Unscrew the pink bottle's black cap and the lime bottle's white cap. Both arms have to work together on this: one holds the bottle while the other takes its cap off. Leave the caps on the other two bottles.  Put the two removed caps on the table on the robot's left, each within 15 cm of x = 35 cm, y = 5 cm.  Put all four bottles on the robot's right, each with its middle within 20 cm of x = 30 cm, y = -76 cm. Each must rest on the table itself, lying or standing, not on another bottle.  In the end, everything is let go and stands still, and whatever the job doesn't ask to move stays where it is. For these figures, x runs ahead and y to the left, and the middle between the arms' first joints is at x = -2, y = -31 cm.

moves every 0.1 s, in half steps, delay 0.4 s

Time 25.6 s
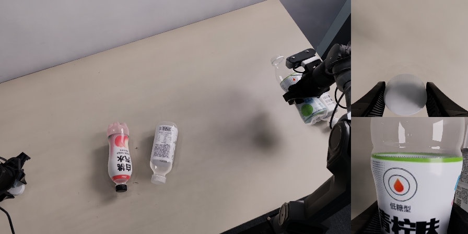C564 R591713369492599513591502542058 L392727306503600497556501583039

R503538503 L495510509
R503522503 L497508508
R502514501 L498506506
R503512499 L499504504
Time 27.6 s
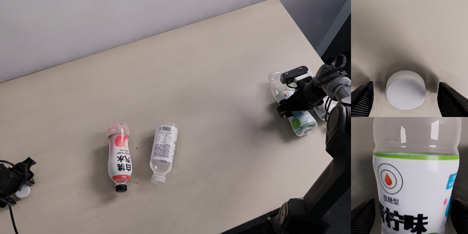C564 R593733370493599513592502538078 L390736306502600498558501582063

R500442500 L500444500
R492400499 L511400500508512496500
R484370496498502499500 L521366501514524492500
R447374481496504500500 L545360500528550489500
R410390467493504502500 L566366499538566484500
R376432454491502501500 L580386498545578487500
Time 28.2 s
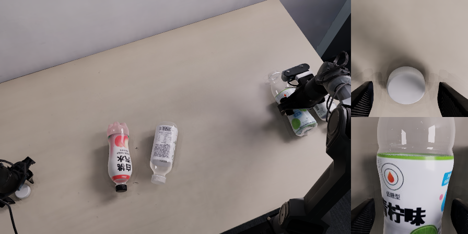C564 R593726370492599513592502538078 L390731306502600498559501581063

R361462449491502501500 L588406494548582490500
R356484447493500502500 L588418494552582498500
R354494444494500500500 L587422496556580504500
R354496444 L584422499560578510500
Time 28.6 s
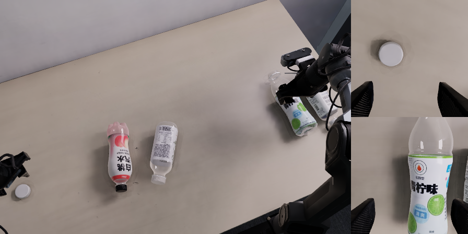C564 R581707367492599511593504536078 L399708307509598515581484556063

R356496447496498499500 L580420502565574515500
R356496447 L578418503568570523500
R357496447499500502500 L576418502569568528500
R357494449 L571424505566562529500
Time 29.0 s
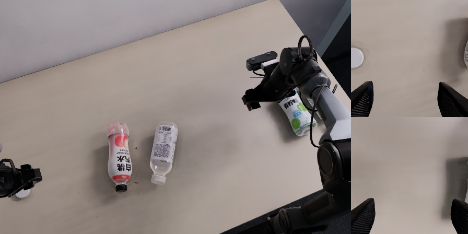C564 R555705359491599508593505537078 L414696305521591535597475507063

R356496451501504503500 L565428503562556529500
R355496453503506503500 L554442505549542522500
R355498453502510505500 L542454503538530518500
R355498455504512508500 L526470503523516508500
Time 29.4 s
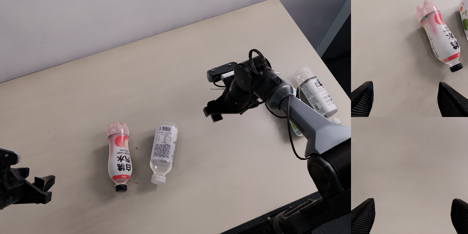C564 R534704351491599507592506538078 L424685305527579554594491467063

R355498455504516508500 L514482503512508502500
R353496454504518512500 L508486503507502498500
R353496454503522514500 L508488503
R363498456503522516500 L508490503
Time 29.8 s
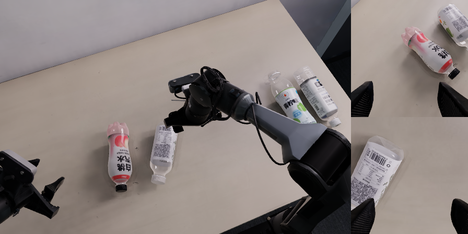C564 R509704343488599509593508536078 L432678304532568566582514445063

R372498459501522515500 L506490502
R402498470501518513500 L506490502
R427498477500514511500 L504494501
R462498488502508505500
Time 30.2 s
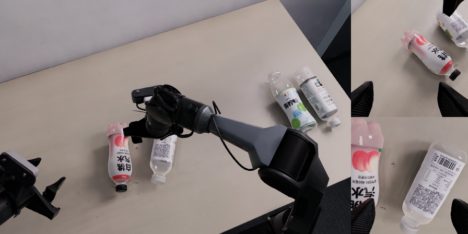C564 R484704335483598512596514526078 L433677305532567567581516444063

R482498496
R496498500
hold
hold
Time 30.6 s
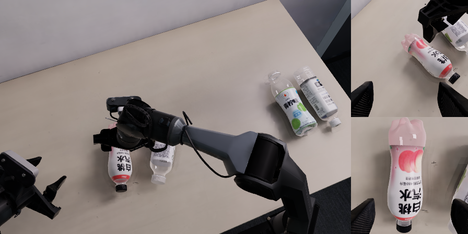C564 R468704330477596514596521516078 L434676305533566568582516444063

hold
hold
hold
hold
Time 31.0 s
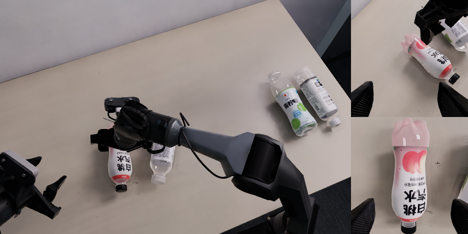C564 R467704330476596515597521515078 L434676305533566568582516444063

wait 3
R490524511497500497520
R476546523496502492520
R469582533496502488510
R468608539495502485500
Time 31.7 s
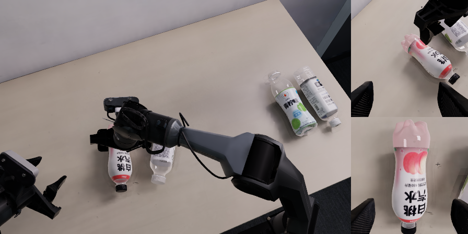C564 R466704330476596515596521516078 L434676305533566568582516444063

R476612536495502490500
R484608530496502492500
R488580521
R487554519
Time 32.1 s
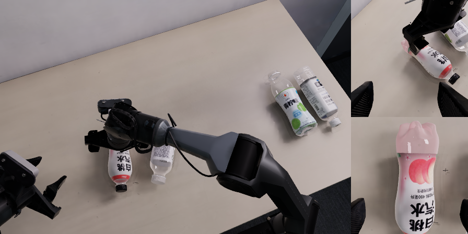C564 R461713333480597514597518515098 L434676305533566568582516444063

R490526515
R493508514
R498500512
R498498512
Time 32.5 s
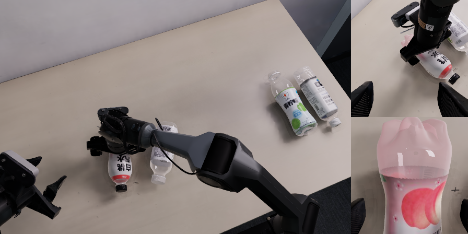C564 R459731335487598511598512514098 L434676305533566568582516444063

R498496510
R500496511
R499498508
R500498506
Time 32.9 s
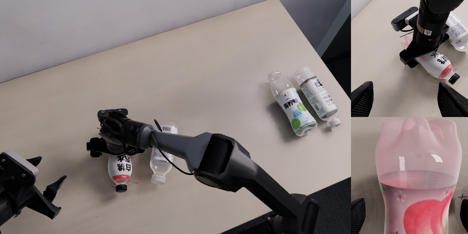C564 R459733336486598512598512514098 L434676305533566568582516444063

hold
hold
hold
hold
R500500500500500500460 L509498503500504500500
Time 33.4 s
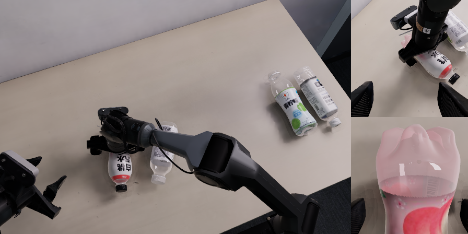C564 R458733337485598512598513514098 L434676305533566568582516444063

R500500500500500500460 L519498507503508499500
R500500500500500500460 L529496513503512497500
R500498500500500500460 L536494518505516498500
R500472500501498503460 L547496524503518497500
R500444500502498507460 L552492528505522498500
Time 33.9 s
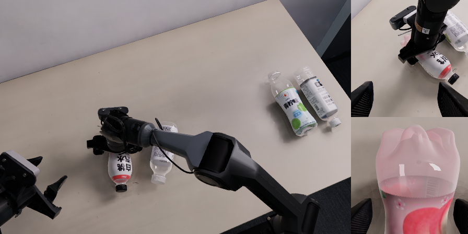C564 R458733337485598512598513514065 L435676305534565567580517443063

R510402502501506515460 L557488532506524496500
R523370500497512520490 L562486534508524495500
R559376503482536525490 L564488534508524495500
R588392505470558529490 L566488535508524495500
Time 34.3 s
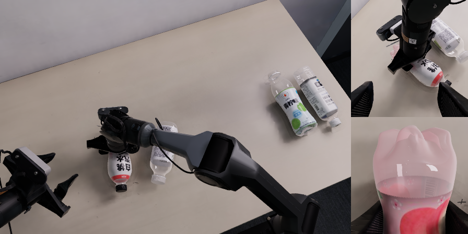C564 R458732338484598513598514514054 L442675307541564565575517436063

R606430507459574530490 L564486534508524495500
R607454510457582531490 L562486534508522495500
R601470510456584533490 L555488531508520496500
R597476508458586533490 L549488529506516496500
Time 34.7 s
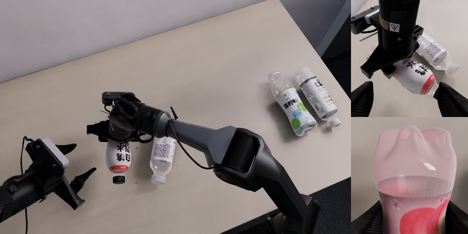C564 R463712339473595513596527504054 L453674311552560561566517427063

R586476509463582531490 L540490523506514496500
R578476510465576530490 L535492521505510498500
R557480506474560524490 L525492518505508498500
R541486505480546520490 L520492516503506499500
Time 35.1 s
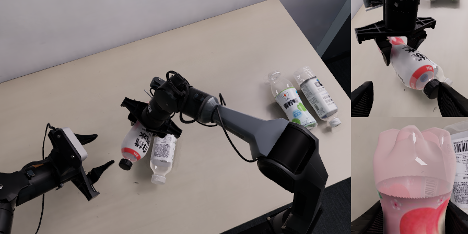C564 R482704341462592507581537455054 L463673315561556556557518420063

R520492499489526513490 L510494512
R507496498493514508490 L505496508
R500498496496506505490 L502496507
R497498497 L502496507
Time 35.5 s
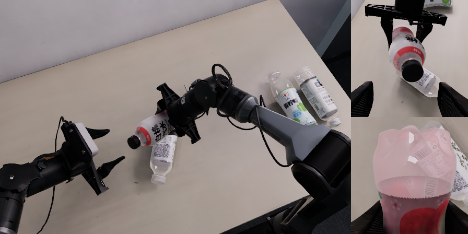C564 R495700343453588510551536422054 L468672317565554553552519417063

R497498497 L502496507
R500498496 L502498507
L500498504
hold
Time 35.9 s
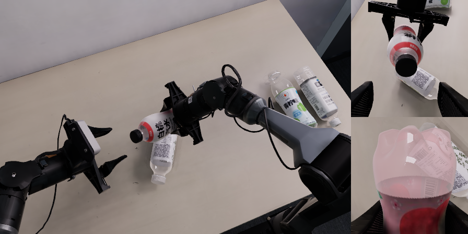C564 R497700343450586511544536418054 L469672318565554553551520416063

hold
hold
hold
hold
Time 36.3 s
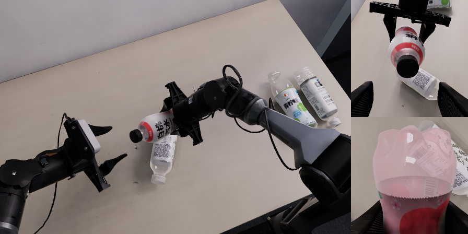C564 R496699342450586511543535417054 L469672319565554553551520416063

L515512512501500498490
L532522523503500499490
L541532532502500501494
L544536536
L536532530
